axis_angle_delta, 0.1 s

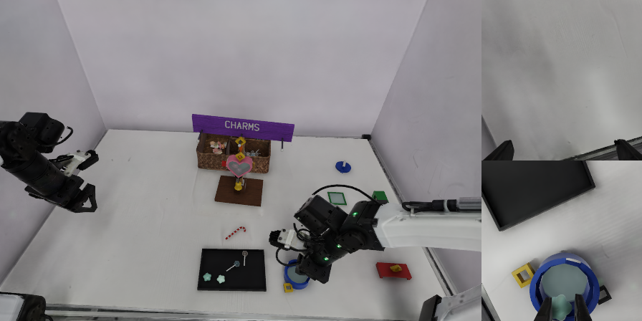R 162 -166 53, 11 30 -95, 92 -40 -2, 16. L 249 375 178, 24 -8 -97, -33 -94 0, 83. Camera -163 -11 691, 75 0 -67, 2 -100 2

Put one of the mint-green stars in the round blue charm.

right position: 0.4 1.1 -1.4; rotation: 0.63 -0.78 -0.04 1.6; gripper: 1.1
left position: 0.0 0.0 0.0; gripper: 8.4
